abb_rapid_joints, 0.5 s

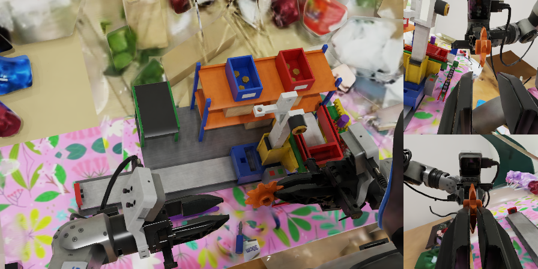R joints -5 -36 29 -7 50 -9 60, 166 -9 177, 11 98 17, 95 -5 -32, 6. L joints -10 64 -34 0 -64 -14 -69, 166 74 163, -2 -100 5, -94 4 33, 22. Camera 20 194 715, 40 -21 -89, -28 -95 10
T_ROB_R: MoveAbsJ [-4.8,-35.5,28.8,-6.8,49.6,-8.9,60.4], vmax, fine, tool0;
T_ROB_R: g_MoveTo 5.7;
T_ROB_L: MoveAbsJ [-10.3,63.6,-34.2,-0.4,-64.1,-14.1,-69.2], vmax, fine, tool0;
T_ROB_L: g_MoveTo 22.2;

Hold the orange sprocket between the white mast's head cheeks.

T_ROB_R: g_MoveTo 0.0;
T_ROB_L: MoveAbsJ [-11.1,63.8,-34.0,-0.5,-65.0,-13.2,-70.1], vmax, fine, tool0;
T_ROB_L: g_MoveTo 21.8;
